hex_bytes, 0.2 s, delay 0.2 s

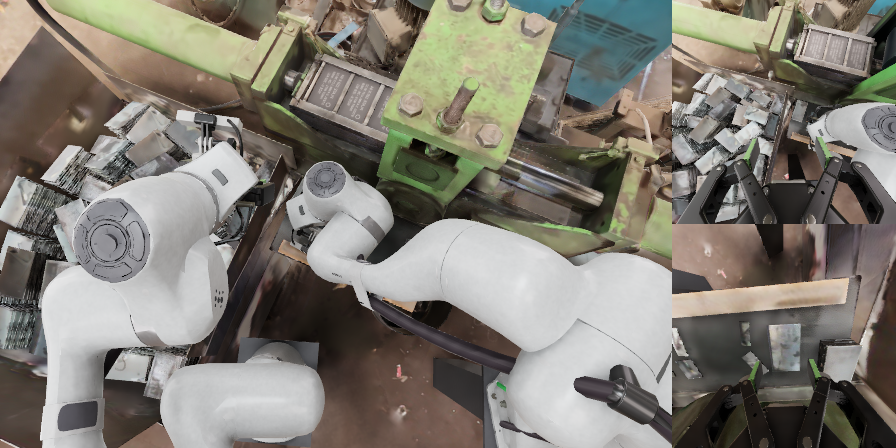R -12 941 242, 1 100 2, -89 0 45, 73. L -170 608 230, 5 87 49, 99 0 -11, 88. Camera 996, 0 97 25, 100 0 0

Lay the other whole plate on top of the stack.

80A7F888A800800800281800800800800800800001
